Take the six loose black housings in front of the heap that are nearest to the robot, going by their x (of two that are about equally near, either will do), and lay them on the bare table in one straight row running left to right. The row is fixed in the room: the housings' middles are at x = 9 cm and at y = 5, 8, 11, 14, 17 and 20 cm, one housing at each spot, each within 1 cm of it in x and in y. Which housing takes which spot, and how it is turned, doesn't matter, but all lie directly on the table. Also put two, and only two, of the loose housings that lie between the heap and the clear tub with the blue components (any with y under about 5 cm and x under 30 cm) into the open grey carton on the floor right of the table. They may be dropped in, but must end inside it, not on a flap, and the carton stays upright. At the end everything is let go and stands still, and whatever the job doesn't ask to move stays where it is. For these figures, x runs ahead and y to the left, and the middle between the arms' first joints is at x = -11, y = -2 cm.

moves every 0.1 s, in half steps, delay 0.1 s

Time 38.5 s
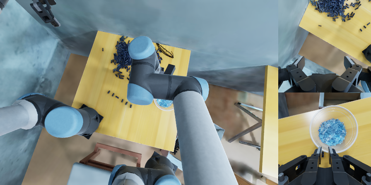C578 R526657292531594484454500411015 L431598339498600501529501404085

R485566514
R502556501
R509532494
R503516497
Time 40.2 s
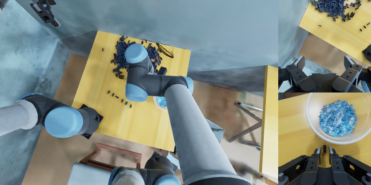C578 R524674294532593484454500411015 L431598339498600501529501404085

R507518496
R506512498
R504504499
R504502499
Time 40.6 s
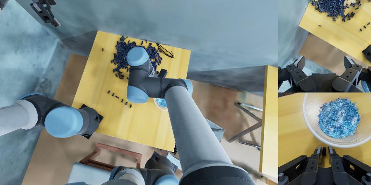C578 R525677293532593484454500411015 L431598339498600501529501404085

hold
hold
R502500499500500500485
R502498499500500500485
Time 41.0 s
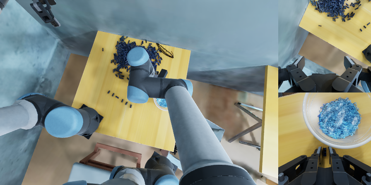C578 R526677293532593484454500411015 L431598339498600501529501404085

R498490501500500500486
R495482503500500500494
R484454510500500500493
R477430514500500500493
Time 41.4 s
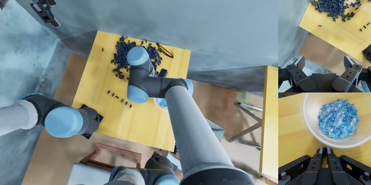C578 R525676293532593483454500411007 L431598339498600501529501404085

R482406509
R492402502
R534424470
R571450446503500503493
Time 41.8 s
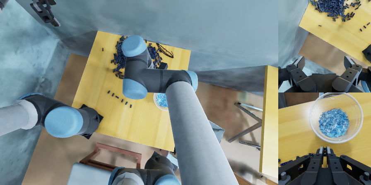C578 R523661293532593483454499411007 L431598339498600501529501404085

R609478419506500507493
R620488412507500511493
R628496406507500513493
R628496406508500514493
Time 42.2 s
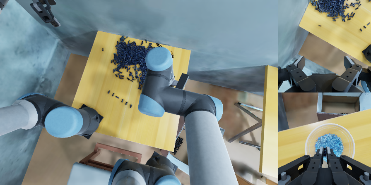C578 R542657279528595485454499411007 L431598339498600501529501404085

R626504406510500514493
R624514407510500514493
R620536408508500514493
R617550411508500514493
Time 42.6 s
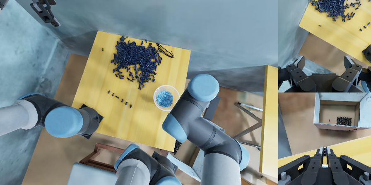C578 R565659262519598490454500411007 L431598339498600501529501404085

R610574415508500514493
R603586419508500514493
R599598422508500514493
R597598422508500514493
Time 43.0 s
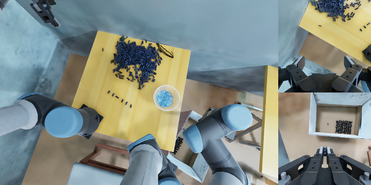C578 R585672246510599494454499411007 L431598339498600501529501404085

R598600424507500513493
R595600423507500513493
R587590431505500509493
R581580437503500505493
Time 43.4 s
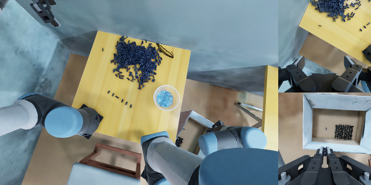C578 R603691232502600499454500411007 L431598339498600501529501404085

R561556457
R545542467
R524518488
R511508495
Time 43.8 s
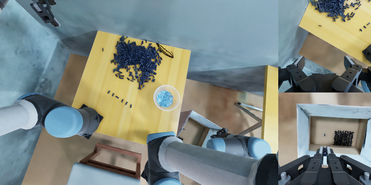C578 R613701224500600499454499411007 L431598339498600501529501404085

R505498503
R505498503
R503498503
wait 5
R502498499500500500522
R502498499500500500522
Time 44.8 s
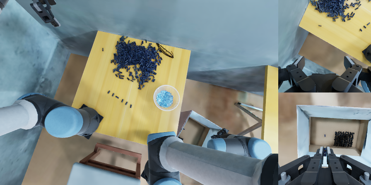C578 R614701224500600500454500411007 L431598339498600501529501404085

R502480499500500500540
R500464500500500500540
R500432500500500500530
R500416500500500500517
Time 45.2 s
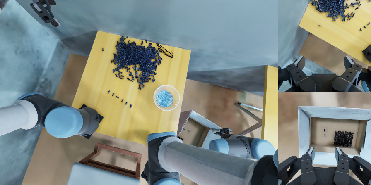C578 R614697224500600500454500411050 L431598339498600501529501404085

R502420499
R502442499
R500472500
R500488500
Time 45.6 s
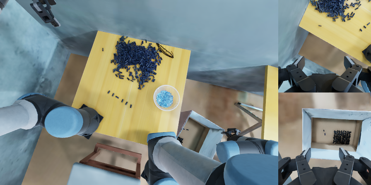C578 R614684224500600500454500411060 L431598339498600501529501404085

hold
hold
hold
hold
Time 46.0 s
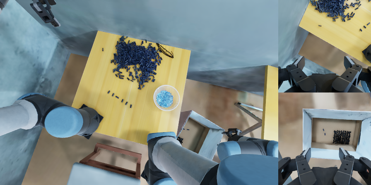C578 R614684224500600500454500411060 L431598339498600501529501404085

hold
hold
hold
hold
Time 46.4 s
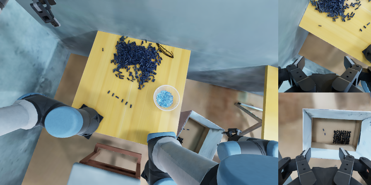C578 R614684224500600500454500411060 L431598339498600501529501404085

hold
hold
hold
hold
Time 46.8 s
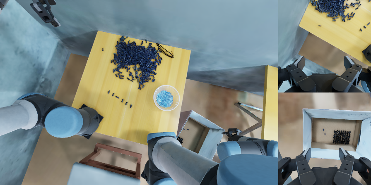C578 R614684224500600500454500411060 L431598339498600501529501404085

done
